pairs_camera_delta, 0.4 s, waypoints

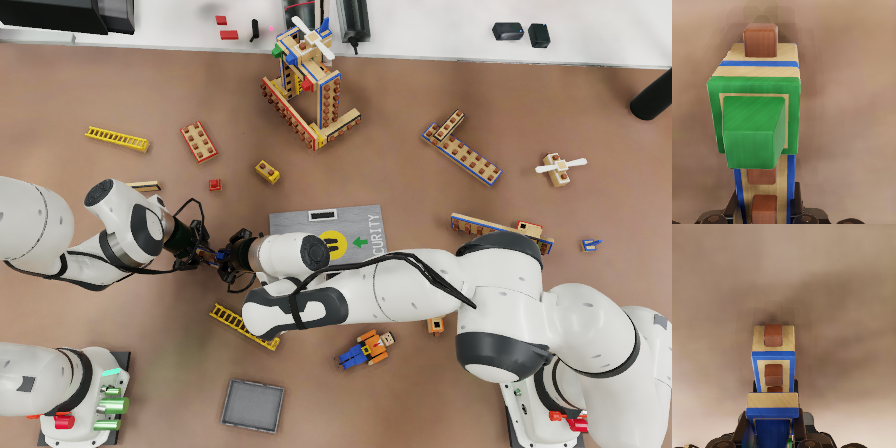R -285 83 1064, -65 9 75, -27 90 -35, 31. L -338 86 1120, 33 43 84, 27 -90 35, 32. Camera 1117, 4 -35 -93

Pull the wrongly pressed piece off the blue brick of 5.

R: position x=+15 y=+8 z=-8 rotation rx=+2.0 ry=+1.8 rz=-7.9 grip=-31 | L: position x=+0 y=+1 z=+0 grip=+20
